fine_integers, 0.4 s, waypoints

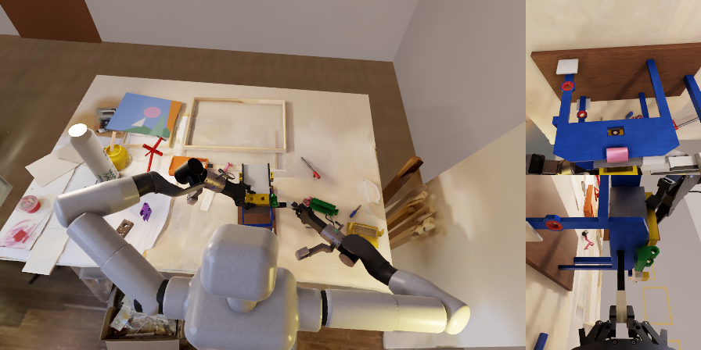R 388 -146 121, 64 77 -1, 2 0 100, 12. L 379 15 174, 8 -73 -68, 100 9 2, 42. Camera -195 -36 1152, 57 1 -82, 6 -100 3
38829,-14597,12147,6728,18334,18222,1183,37943,1486,17368,16522,17822,-6987,4229

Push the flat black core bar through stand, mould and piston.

38613,-13325,12149,6681,18364,18252,0,37944,1501,17380,16532,17836,-6994,2987
